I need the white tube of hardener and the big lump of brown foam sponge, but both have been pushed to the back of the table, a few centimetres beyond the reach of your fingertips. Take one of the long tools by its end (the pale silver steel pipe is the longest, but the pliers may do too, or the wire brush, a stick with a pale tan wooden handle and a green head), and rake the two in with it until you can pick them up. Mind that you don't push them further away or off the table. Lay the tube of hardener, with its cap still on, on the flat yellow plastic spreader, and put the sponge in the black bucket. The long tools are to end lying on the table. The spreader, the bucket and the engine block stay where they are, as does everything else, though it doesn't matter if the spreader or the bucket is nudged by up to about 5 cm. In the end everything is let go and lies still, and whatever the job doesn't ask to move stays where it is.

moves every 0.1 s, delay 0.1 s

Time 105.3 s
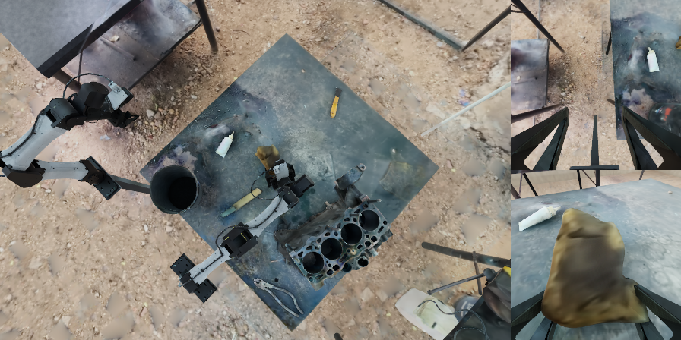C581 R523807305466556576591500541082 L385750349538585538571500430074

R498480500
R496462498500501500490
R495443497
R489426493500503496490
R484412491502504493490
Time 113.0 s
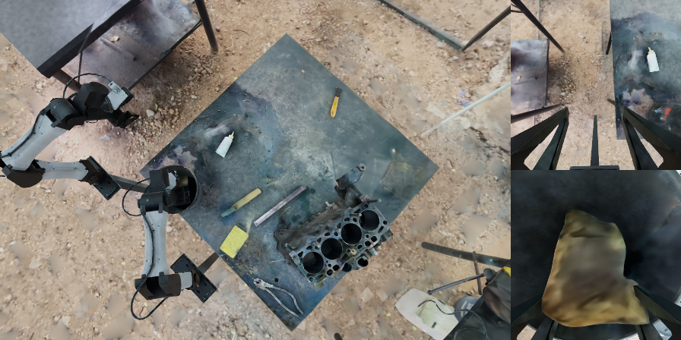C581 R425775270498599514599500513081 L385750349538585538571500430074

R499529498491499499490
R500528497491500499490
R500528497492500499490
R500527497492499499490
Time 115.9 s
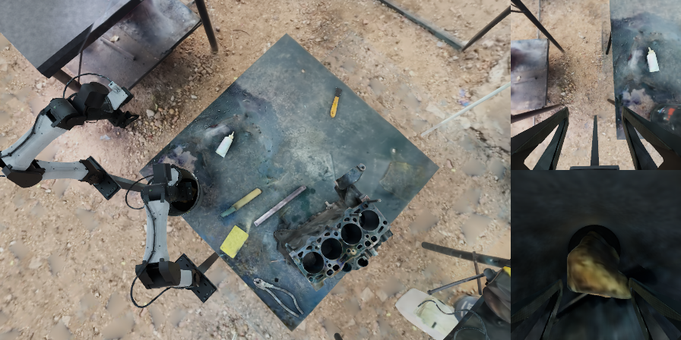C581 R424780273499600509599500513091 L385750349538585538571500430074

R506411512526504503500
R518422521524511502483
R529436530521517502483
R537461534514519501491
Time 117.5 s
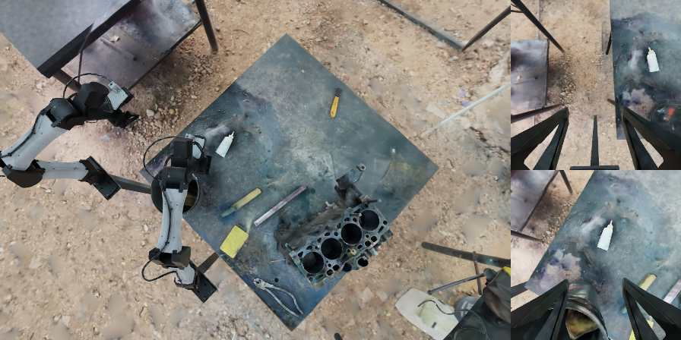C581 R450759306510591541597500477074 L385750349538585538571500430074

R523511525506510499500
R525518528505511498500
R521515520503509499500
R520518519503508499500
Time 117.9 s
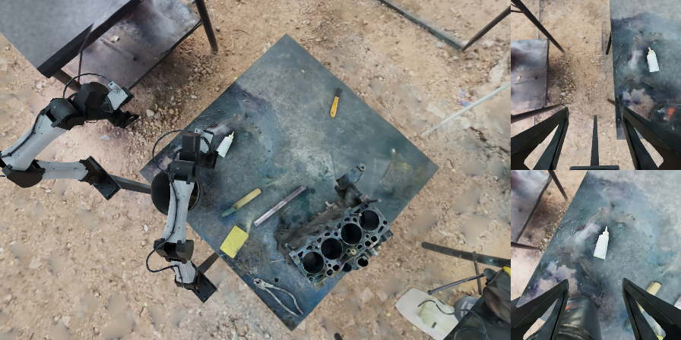C581 R455767313513589543595500470074 L385750349538585538571500430074

R519517521505508498500
R520526522504509498500
R517527512500508499500
R516534510498508499500
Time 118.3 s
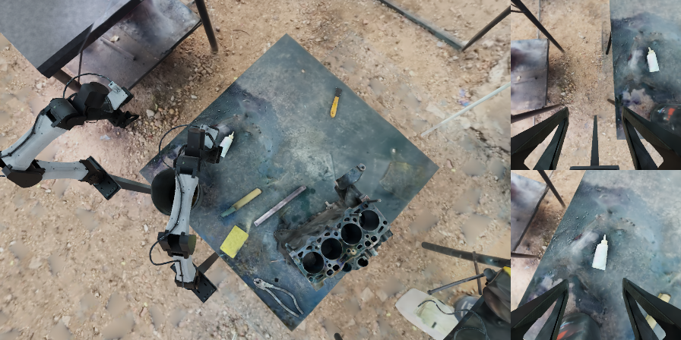C581 R459773320516587546594501466074 L385750349538585538571500430074

R517534513500508499500
R518537516501508499500
R516533509499507500500
R515530507499507500500
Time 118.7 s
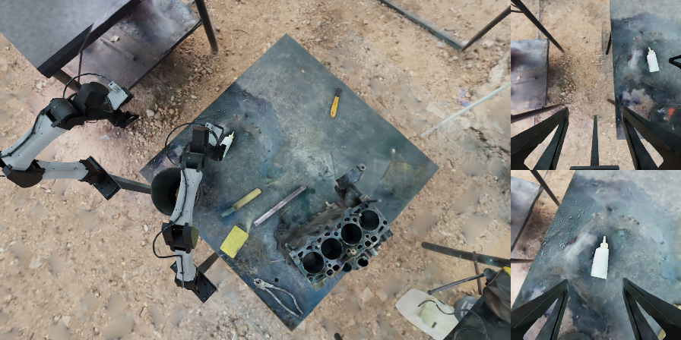C581 R461783325518587546592501462074 L385750349538585538571500430074

R515524508500507499500
R514522508501507499500
R514522507500506499500
R514518506500506499500
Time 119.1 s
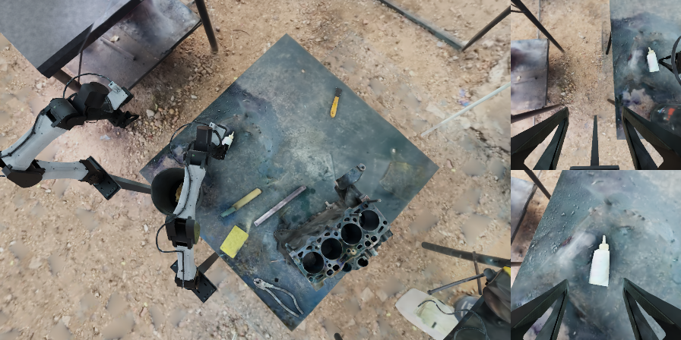C581 R463792328520587545591501459074 L385750349538585538571500430074

R513512503500505499500
R512507505501505499500
R512504506502505499500
R512505507503505498500
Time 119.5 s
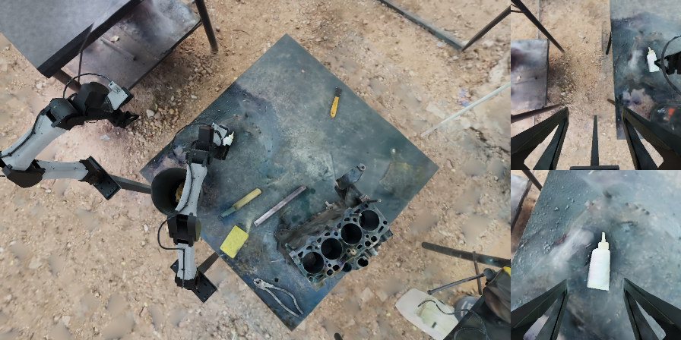C581 R464796328520588543590500457074 L385750349538585538571500430074

R513504508503505498500
R512504507502505499500
R512505506502505499500
R512502506502504499500
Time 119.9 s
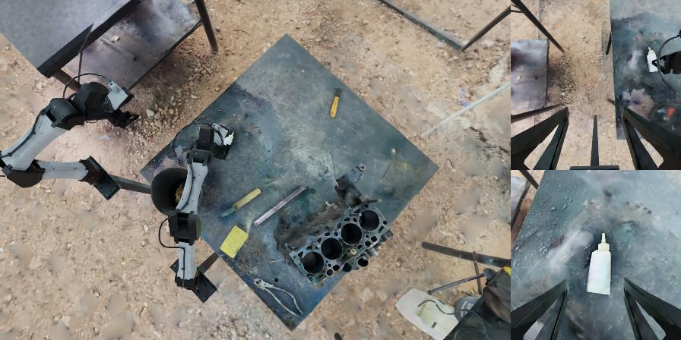C581 R464799329521588543590500456074 L385750349538585538571500430074

R511496506503504498500
R511493506503504498500
R511493506503504498500
R510493506504503499500
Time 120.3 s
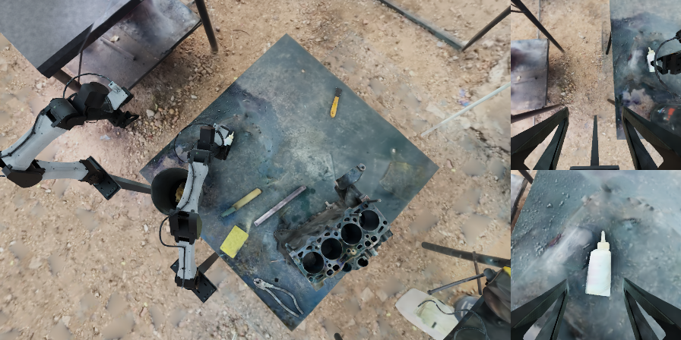C581 R464800329521588542590500456074 L385750349538585538571500430074

R510493506503503499500
R509495504503503499500
R506496503502502499500
R503499501
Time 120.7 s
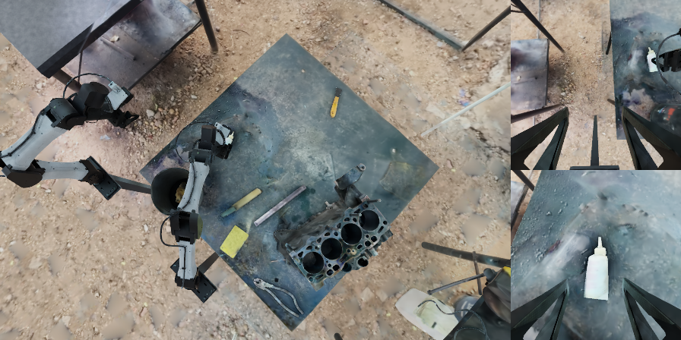C581 R467799330523587544589500454074 L385750349538585538571500430074

hold
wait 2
R501504502
R501509503
R503517504499501500500
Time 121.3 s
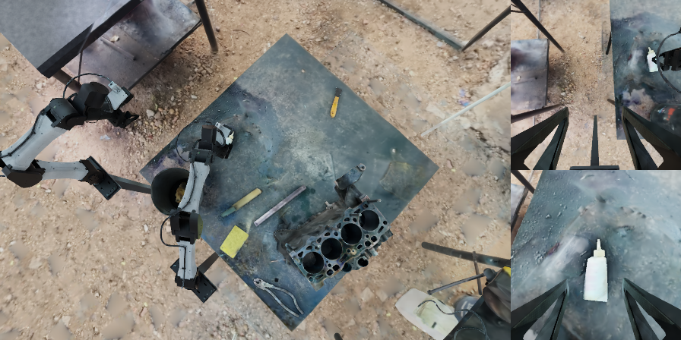C581 R467799331523586545588500453074 L385750349538585538571500430074

R504522504
R503519503
R503514503
R503509504
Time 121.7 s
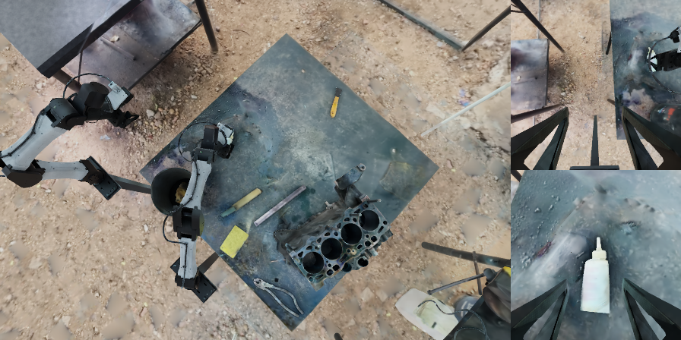C581 R468805332524587543588500453074 L385750349538585538571500430074

R503508504501501500500
R502510503
R502509502
R502508502
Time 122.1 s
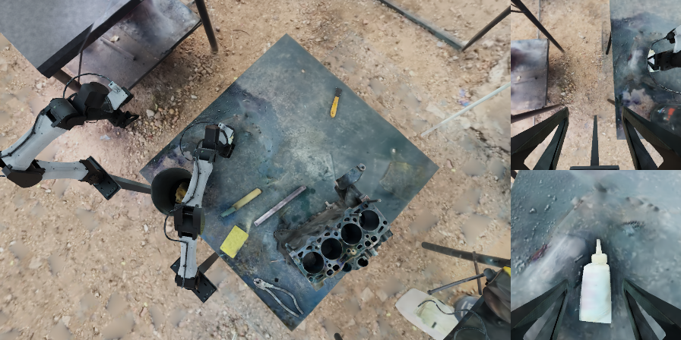C581 R469808334524586544588500452074 L385750349538585538571500430074

R502508502
R502507503
R501504502
R500502501
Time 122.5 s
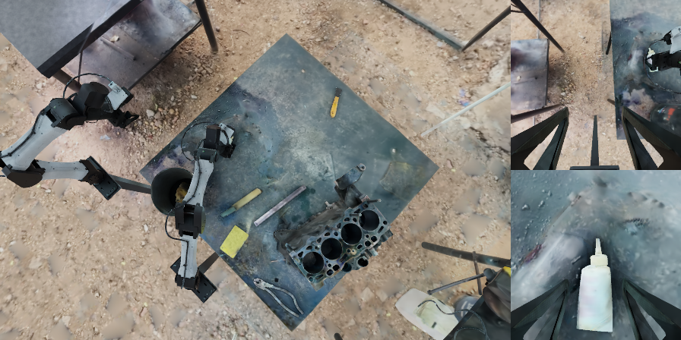C581 R469810334524587544587500452074 L385750349538585538571500430074

hold
hold
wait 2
R500500500500501500495
R500500500500501500495
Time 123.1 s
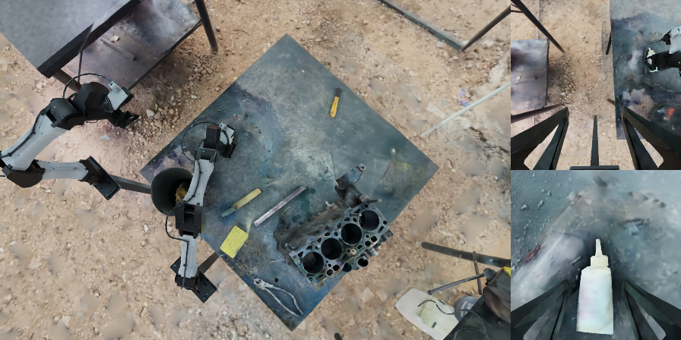C581 R469811334524587544587500452073 L385750349538585538571500430074

R500500500500500500490
R500500500500500500490
R500500500500500500490
R500500500500500500490
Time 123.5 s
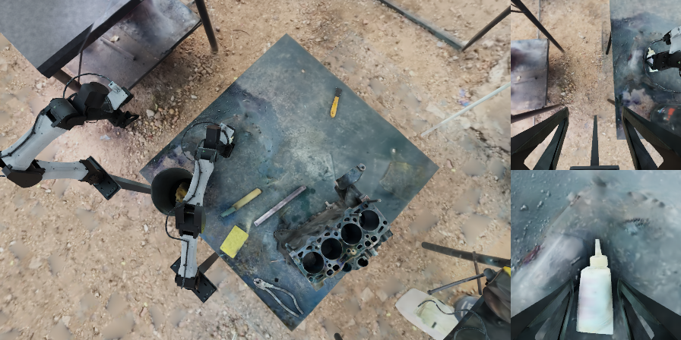C581 R470811334524587544587500451060 L385750349538585538571500430074

R500500500500500500490
R500500500500500500490
R500500500500500500490
R500500500500500500490
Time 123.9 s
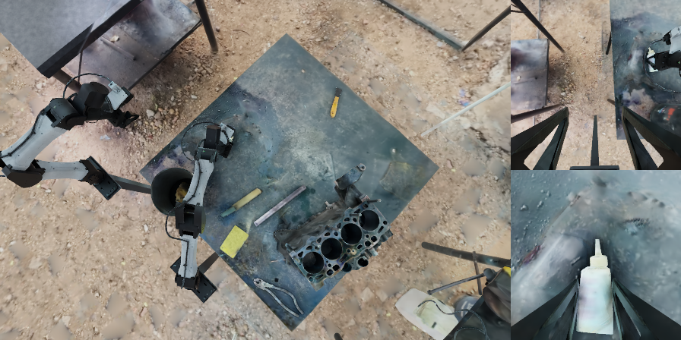C581 R470811334524587544587500451044 L385750349538585538571500430074

R500500500500500500490
R500500500500500500492
R500500500500500500494
R500500500500500500495
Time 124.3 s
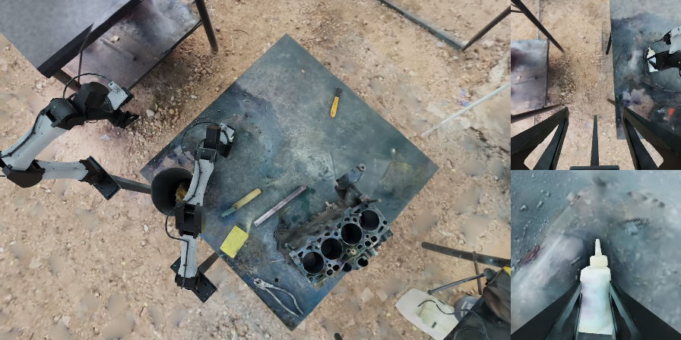C581 R470811334525587544587500451036 L385750349538585538571500430074

R500500500500500500495
R501491499500500500505
R502482498
R506466491
R510451486
R515448476
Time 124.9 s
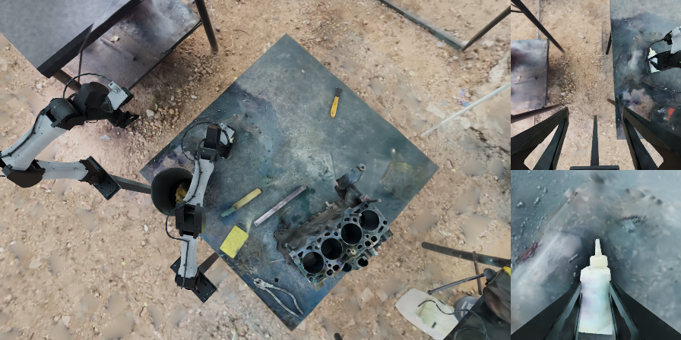C581 R470810332524588540587499450036 L385750349538585538571500430074

R517443471505499499500
R514451468505498499500
R512465464504497499500
R510478460502496500500
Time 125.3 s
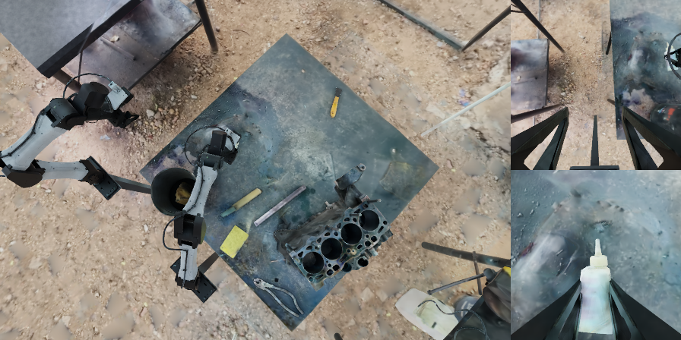C581 R477799323526587541585499448036 L385750349538585538571500430074

R510484456500496501500
R506483470501496500500
R505481470502496500500
R505480467503496500500
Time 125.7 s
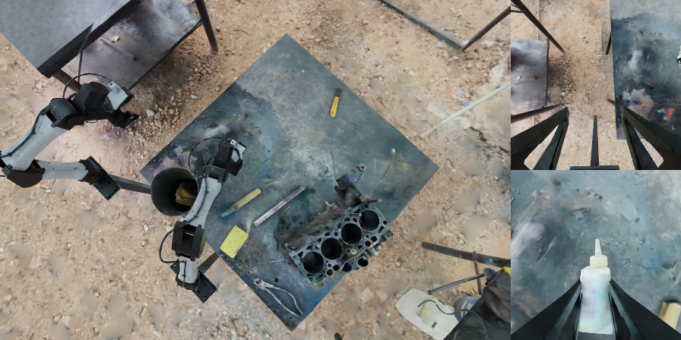C581 R482798311527588540585499447036 L385750349538585538571500430074

R507481458502496500500
R507480469503496500500
R505482468503496500500
R503485465503496500500
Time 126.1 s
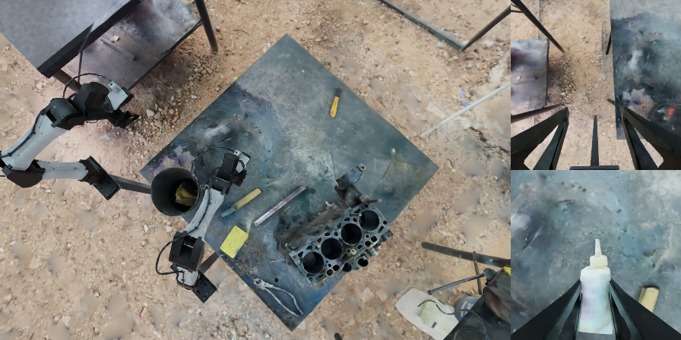C581 R486797301527588540584499447036 L385750349538585538571500430074

R504487456502496500500
R503486467502496500500
R500486467502496500500
R497489464502495500500
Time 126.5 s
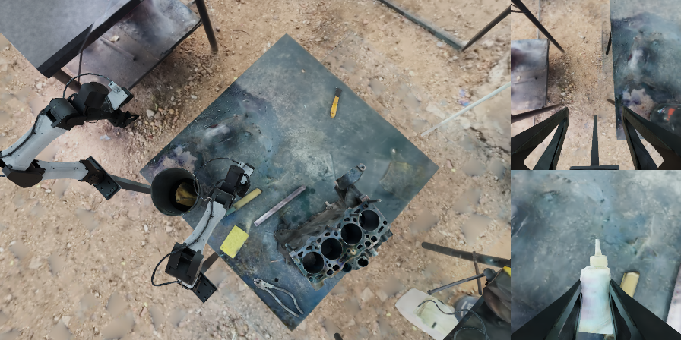C581 R490795288527587540584499446036 L385750349538585538571500430074

R498491456502496500500
R498490467503496499500
R496491467502496500500
R492494464502495500500
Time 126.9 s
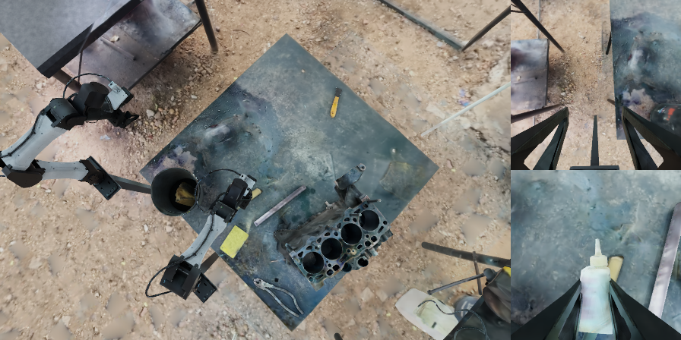C581 R491795277528587540584499445036 L385750349538585538571500430074

R492495456502496500500
R493494467502496500500
R490495468502496500500
R487498464502495500500
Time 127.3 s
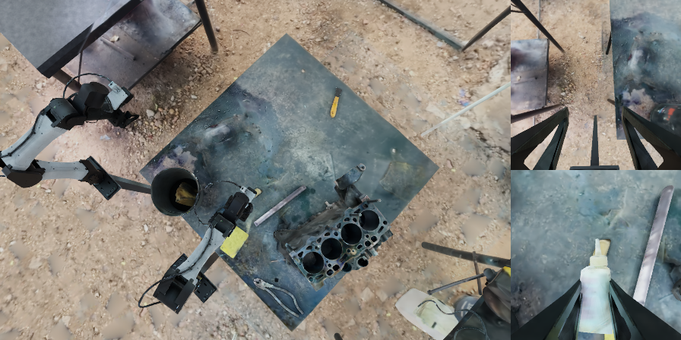C581 R492795265528587540583499445036 L385750349538585538571500430074

R485501456502496500500
R488498469502496500500
R485499470502495500500
R482502466502495500500
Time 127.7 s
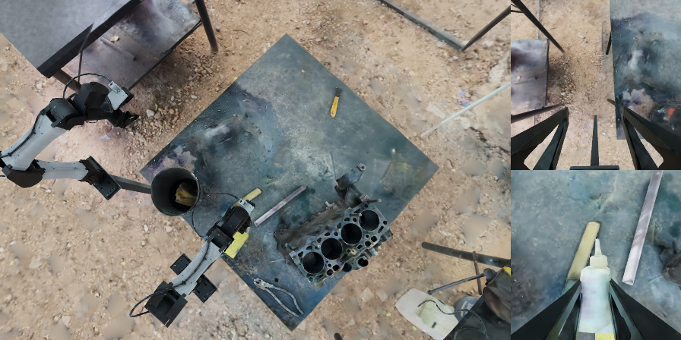C581 R490795254528587540583499444036 L385750349538585538571500430074

R480505457501496501500
R483503469501496501500
R482505469501495501500
R480507467501495501500
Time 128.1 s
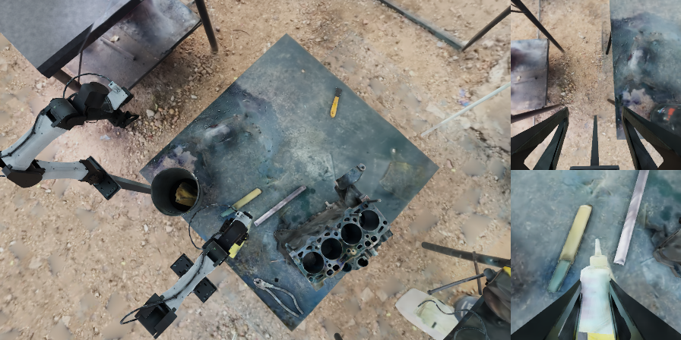C581 R488795242529587540582498443036 L385750349538585538571500430074

R479507464501496501500
R480506470501495501500
R484505482501495501500
R484506485501494502500
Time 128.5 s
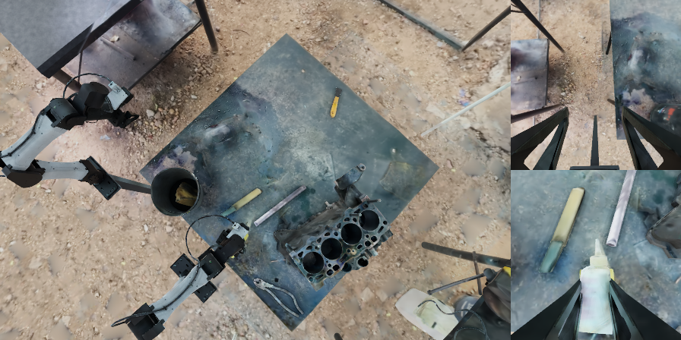C581 R485796232530587540582498442036 L385750349538585538571500430074

R484507486501495502500
R484507484501495502500
R485506487501495501500
R485506489501495502500
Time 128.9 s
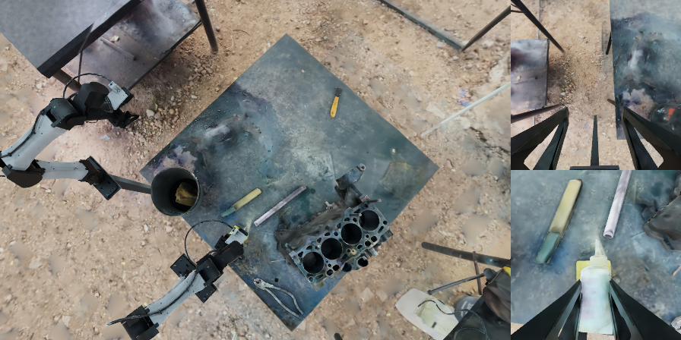C581 R483797227530587540582498442036 L385750349538585538571500430074

R485507491501495502500
R486507491501495502500
R485507491501496502500
R486506492501496502500
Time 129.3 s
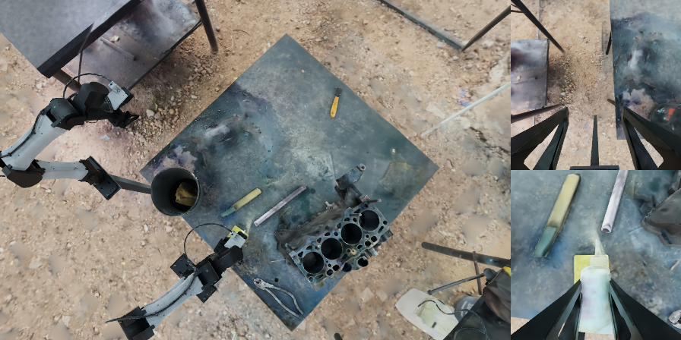C581 R483797224530587540582498443036 L385750349538585538571500430074

R487506496501496502500
R488506498501496502500
R488506499501496502500
R488506499501496502500
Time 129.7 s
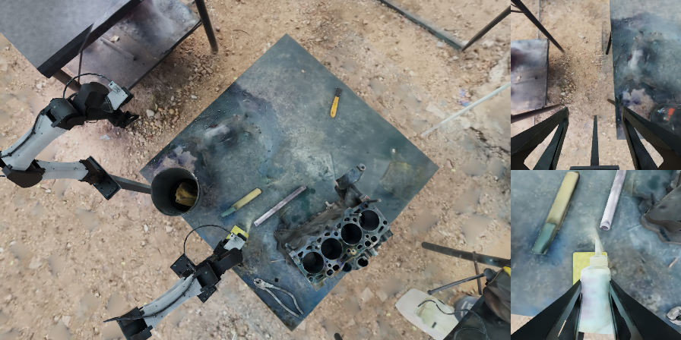C581 R482797223530587540582498443036 L385750349538585538571500430074

R488506499501496502500
R491504499501496502500
R494502500
R497501500
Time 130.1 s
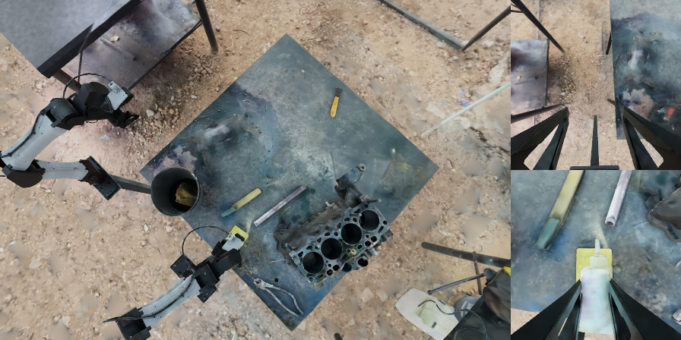C581 R480798222528587541584500445036 L385750349538585538571500430074

hold
hold
hold
hold
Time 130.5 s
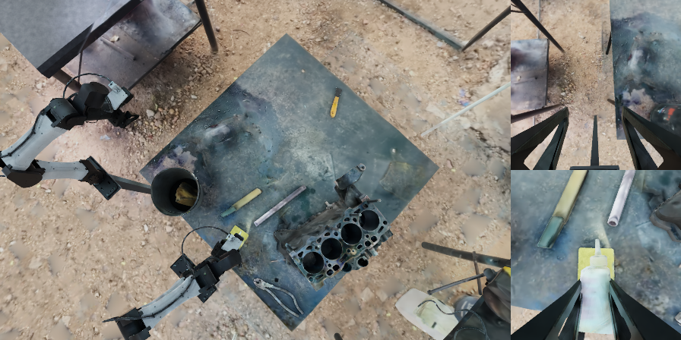C581 R479799223527587542584500446036 L385750349538585538571500430074

R501507501
R502513502
R503518503
R502519503
R501517503
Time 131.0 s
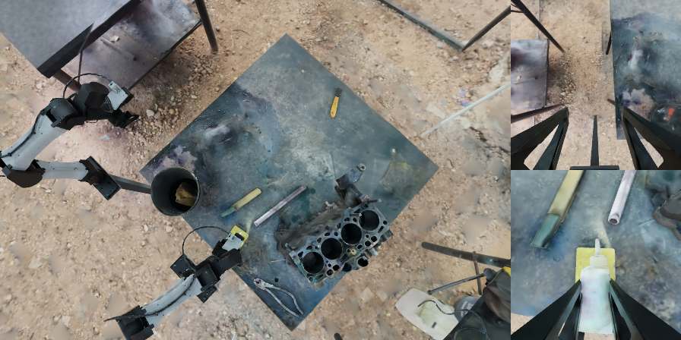C581 R480803223527587542584500446036 L385750349538585538571500430074

R501514503
R502511503
R502510503
R502510503
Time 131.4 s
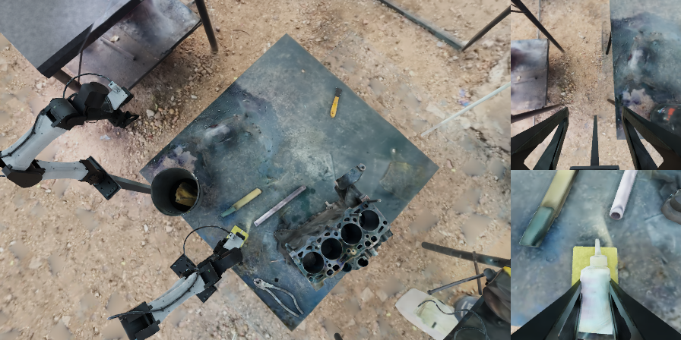C581 R480807223527587542584500446036 L385750349538585538571500430074

R501510502
R500510502
R500506502
R500504502
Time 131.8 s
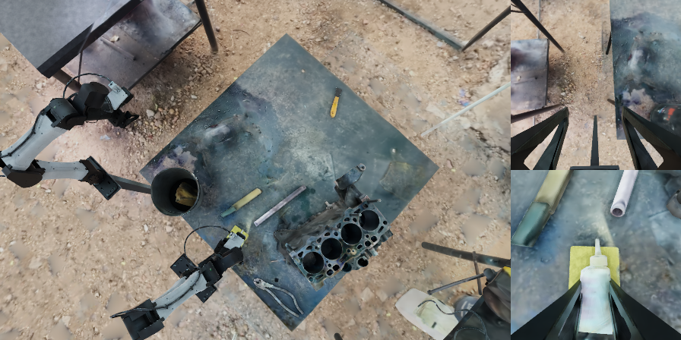C581 R480809223527587542584500446036 L385750349538585538571500430074

R501502503
R501502503
R501502502
R501501502
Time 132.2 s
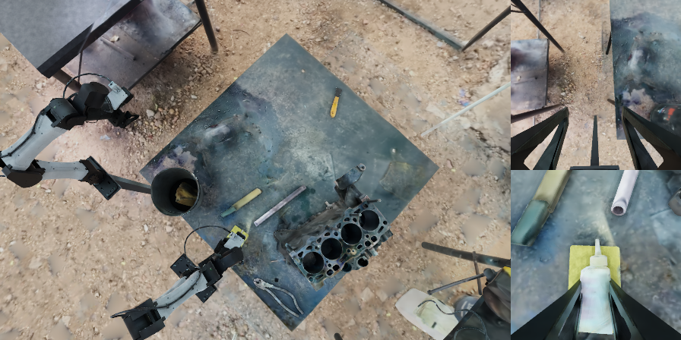C581 R480810223526587542584500446036 L385750349538585538571500430074

hold
hold
hold
hold
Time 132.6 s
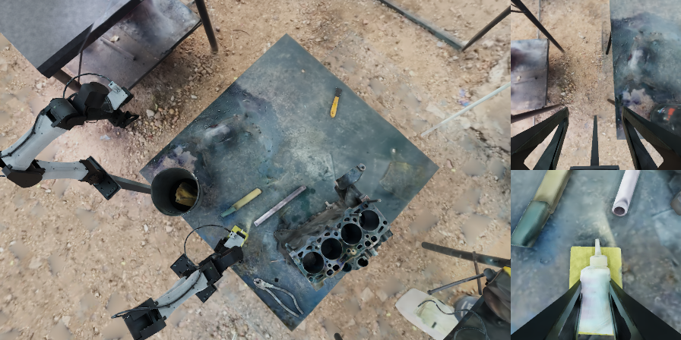C581 R480810224526587542584501446036 L385750349538585538571500430074

hold
R501500500500501499536
R501500500500501499536
R499500500500500500518
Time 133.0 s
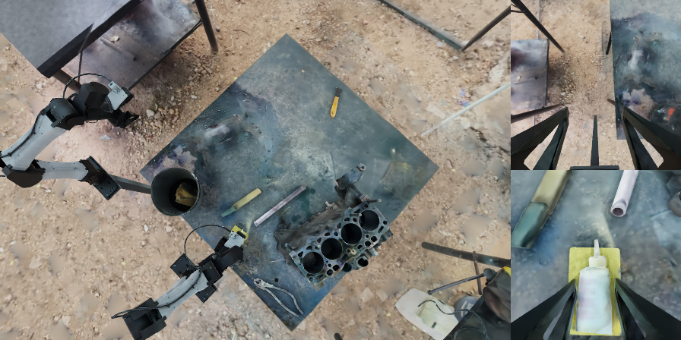C581 R481810224527587542584500445061 L385750349538585538571500430074

R499501499
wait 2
R497488499
R497475499500499501500
R502454501
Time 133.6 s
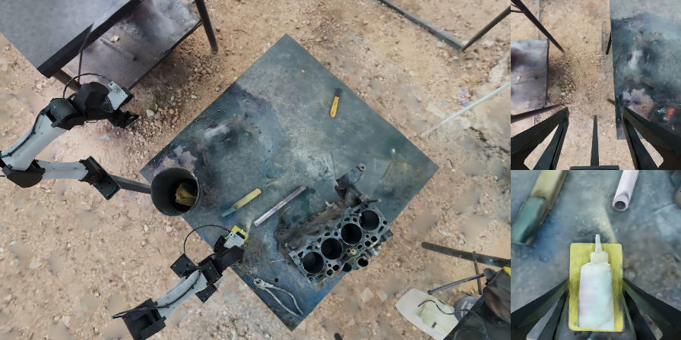C581 R477810221522590538584502445071 L385750349538585538571500430074

R512435507504499495500
R514427508505500493500
R514428507504501494500
R513429505503503495500
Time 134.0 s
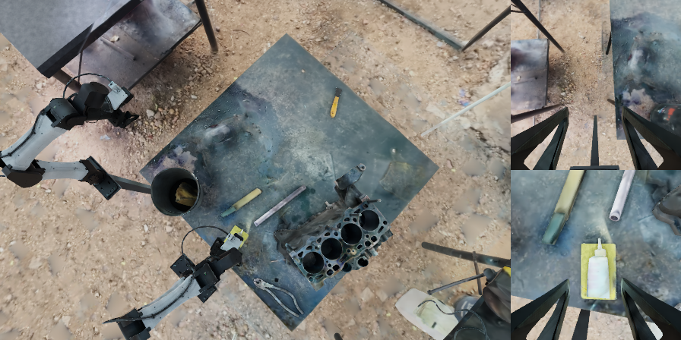C581 R477794222523590538584502445071 L385750349538585538571500430074

R513430503502504496500
R513437502501505496500
R513444501501505496500
R510464500501504497500
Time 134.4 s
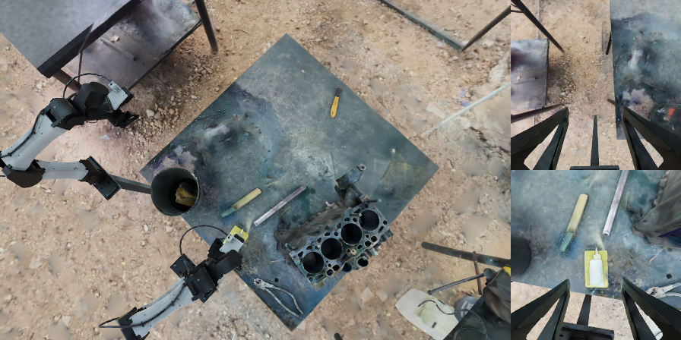C581 R480773222525589538582501443071 L385750349538585538571500430074

R508478501501503497500
R505489500
R504490500
R504490500
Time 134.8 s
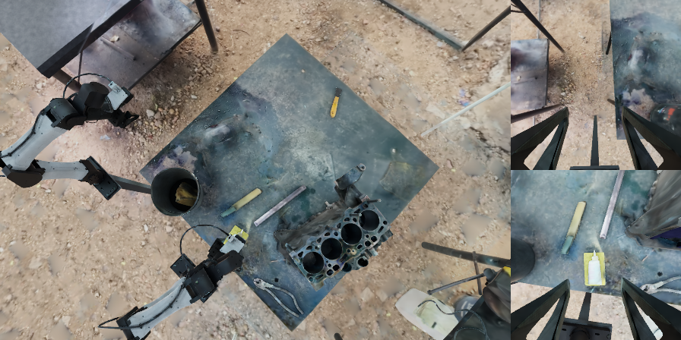C581 R481770222526589537581501442071 L385750349538585538571500430074

R504490500
R504492500
R502495500
R501498500
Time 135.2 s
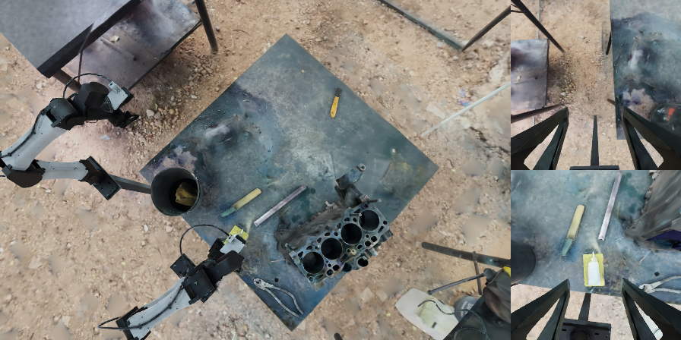C581 R481768223528588538581500441071 L385750349538585538571500430074

hold
hold
hold
hold
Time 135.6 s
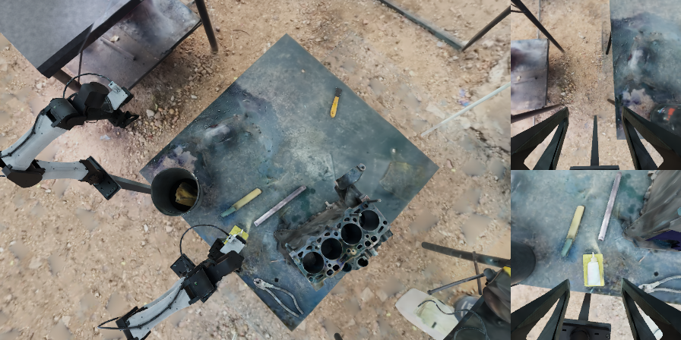C581 R482768223528588538581500441071 L385750349538585538571500430074

hold
hold
hold
hold
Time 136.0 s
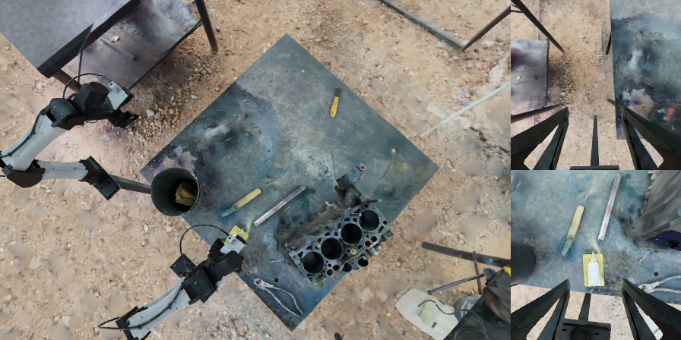C581 R482768223528588538581500441071 L385750349538585538571500430074

hold
hold
hold
hold
